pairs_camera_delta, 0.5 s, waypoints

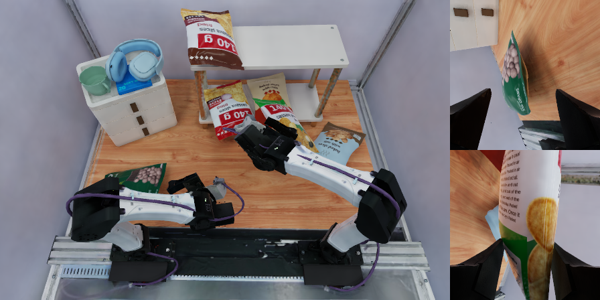R 199 -42 866, 36 -48 80, 38 -71 -59, 54. L -149 134 892, -27 -43 86, 41 76 51, 82. Camera 953, -2 -51 -86

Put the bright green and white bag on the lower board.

R: position x=+20 y=-58 z=+45 rotation rx=+9.3 ry=+8.4 rz=+13.9 grip=-6 | L: position x=-41 y=+8 z=+3 rotation rx=+1.5 ry=-18.3 rz=-5.7 grip=+1
